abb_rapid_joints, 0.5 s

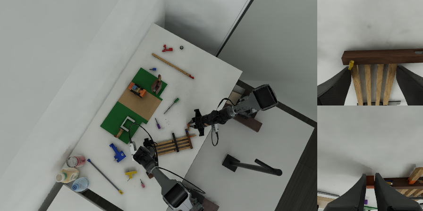R joints 53 89 -28 -58 7 -111, 202 -74 24, 38 33 -86, -64 77 1, 11. L joints -17 113 -70 -16 58 -51, 311 155 21, -15 -17 -97, 68 -73 2, 65. Camera 291 131 1440, 8 -14 -99, -86 -50 0
T_ROB_R: MoveAbsJ [53.3,89.3,-28.1,-58.5,7.2,-110.8], vmax, fine, tool0;
T_ROB_R: g_MoveTo 10.9;
T_ROB_L: MoveAbsJ [-16.9,112.5,-70.4,-16.1,58.3,-51.1], vmax, fine, tool0;
T_ROB_L: g_MoveTo 65.2;

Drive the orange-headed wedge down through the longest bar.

T_ROB_R: MoveAbsJ [56.3,89.0,-27.4,-63.4,8.3,-103.8], vmax, fine, tool0;
T_ROB_R: g_MoveTo 0.0;
T_ROB_L: MoveAbsJ [-18.4,112.1,-69.7,-16.6,59.2,-52.4], vmax, fine, tool0;
T_ROB_L: g_MoveTo 25.0;
